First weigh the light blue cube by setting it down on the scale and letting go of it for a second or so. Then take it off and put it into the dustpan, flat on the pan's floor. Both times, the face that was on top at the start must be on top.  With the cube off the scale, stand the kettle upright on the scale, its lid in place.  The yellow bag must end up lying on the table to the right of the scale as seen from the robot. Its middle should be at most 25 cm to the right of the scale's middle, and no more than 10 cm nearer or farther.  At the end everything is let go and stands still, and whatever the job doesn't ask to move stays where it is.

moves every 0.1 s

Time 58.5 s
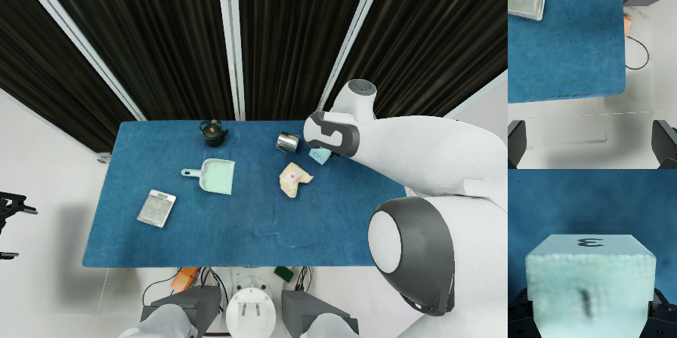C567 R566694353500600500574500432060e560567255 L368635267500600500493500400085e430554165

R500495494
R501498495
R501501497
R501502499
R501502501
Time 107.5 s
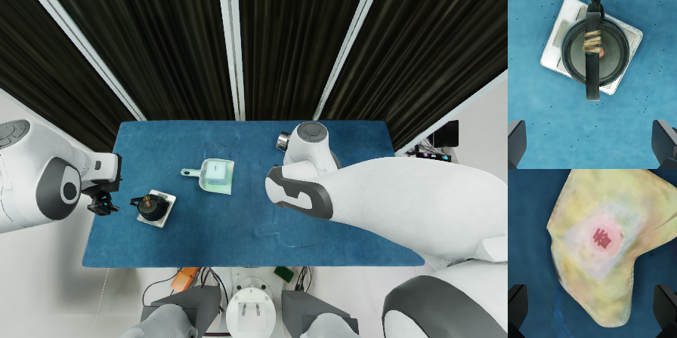C567 R532697320500600498598500479085e553555239 L398664298500600500514500401085e426544197

R500540506
R501536507
R501531509
R501521510
R500512510503502499500
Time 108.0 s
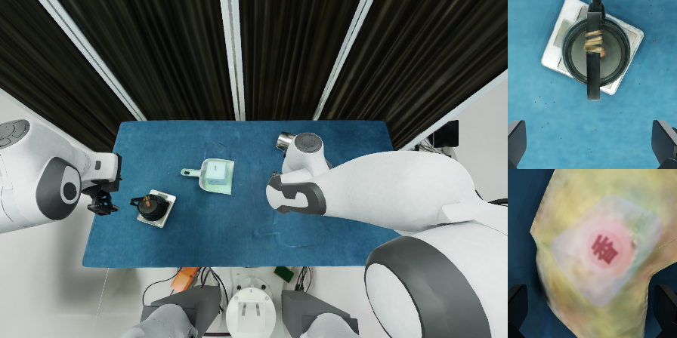C567 R532709319500600497598500479085e553560247 L398664298500600500514500401085e426544197

R500505510503502499500
R500501510503501499500
R500500509503501499460
R500501508503501499460
R500501506502501499460
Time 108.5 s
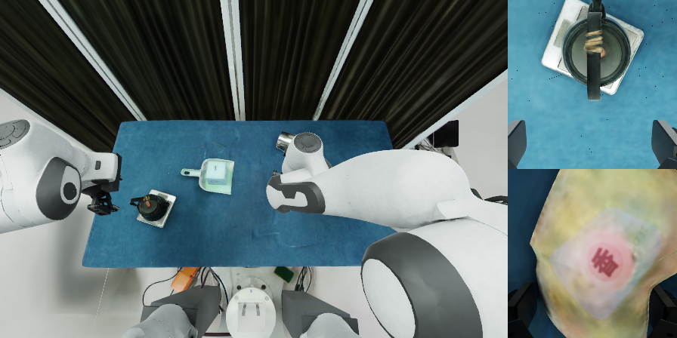C567 R532709321500600499598500478069e553561247 L398664298500600500514500401085e426544197

R499502503501500500460
R499502502500500500460
R500501501500500500460
R500501501500500500460
R500501500500500500460
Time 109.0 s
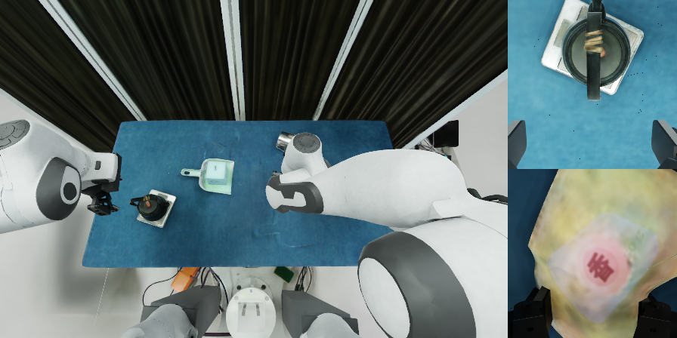C567 R532709321500600500598499478046e552561248 L398664298500600500514500401085e426544197

R500501500500500500460
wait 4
R500491500
R500481500
R500473500
R500466498
R501469495
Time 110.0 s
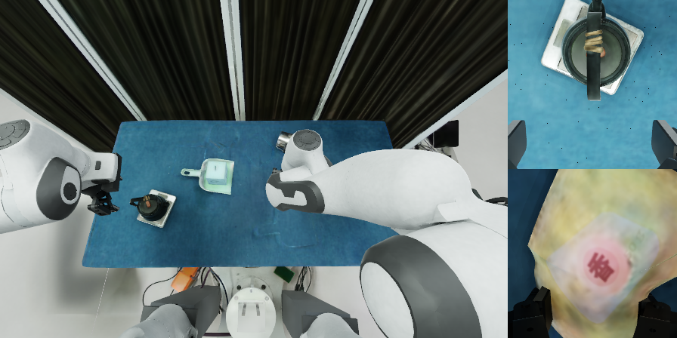C567 R532707323501600501598500478046e552560247 L398664298500600500514500401085e426544197

R500474493
R500482491
R500487489
R499490488
R499490489
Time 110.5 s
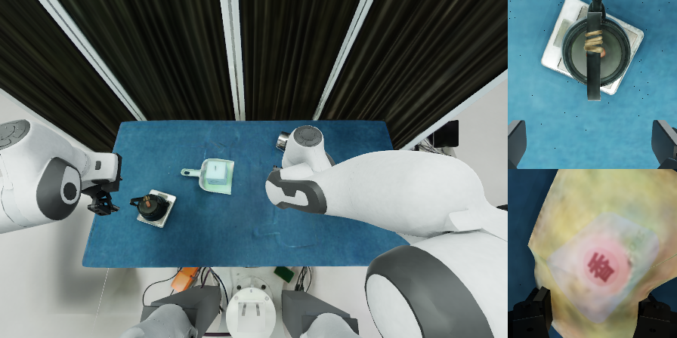C567 R532703323501600501597499478046e552558244 L398664298500600500514500401085e426544197

R500490490
R501491492
R502494494
R502498497
hold
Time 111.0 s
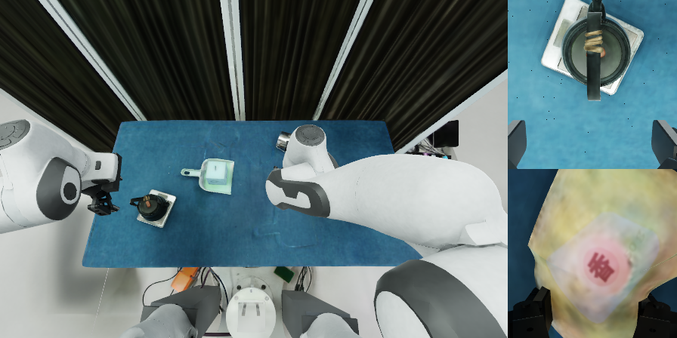C567 R532700321501600500597499478046e553556241 L398664298500600500514500401085e426544197

R500502500
R499503501
R499502502
R499502503
R499502503
R499502503
R499502503
R499502503
R499502503
R499502503
R499502503
R499501503
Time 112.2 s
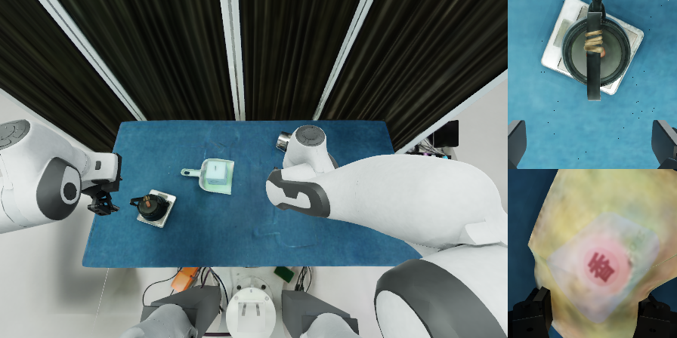C567 R532700321501600499598499478046e553556241 L398664298500600500514500401085e426544197

R499501502
hold
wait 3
R494491497
R487482494
R475477488
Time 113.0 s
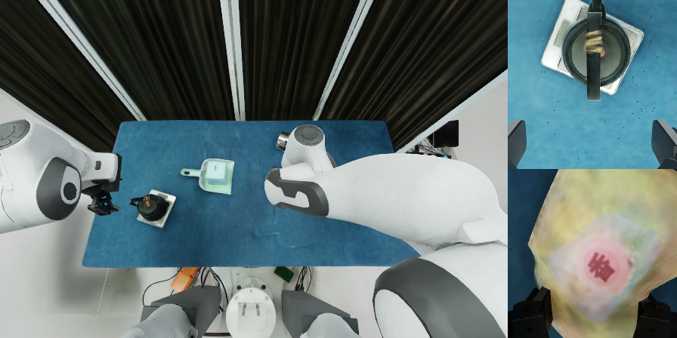C567 R531700321500600500598500478046e553557242 L398664298500600500514500401085e426544197

R466473482
R462473476
R459476471
R460480468
R462483467499502498490
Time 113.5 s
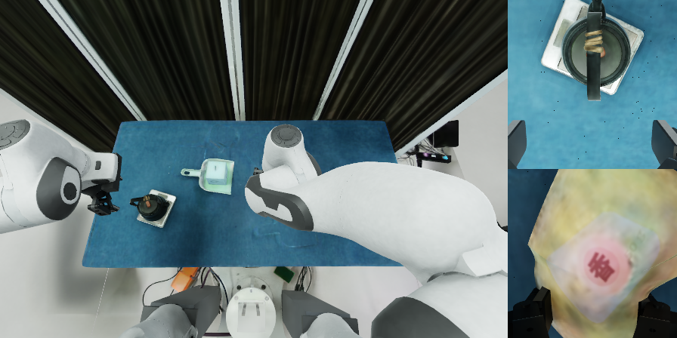C567 R513693317499600501598502480046e549554236 L398664298500600500514500401085e426544197

R476487473498503498490
R477488473498503498490
R475488473499503498490
R469488471499503498490
R476490474499502498490
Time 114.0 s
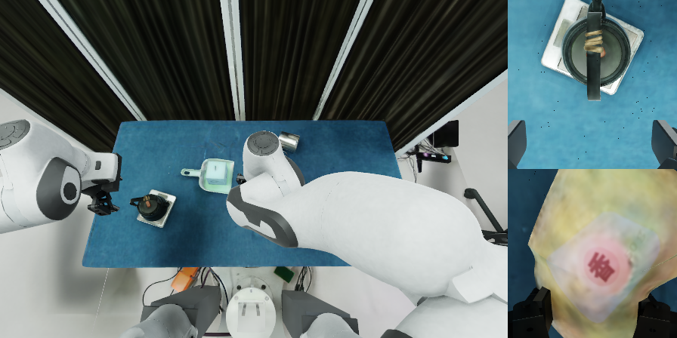C567 R500691310498600501598502480046e546553233 L398664298500600500514500401085e426544197

R475489474499502498490
R474489474499502497490
R470489473499503497490
R477490477499502497490
R475489478499502497490
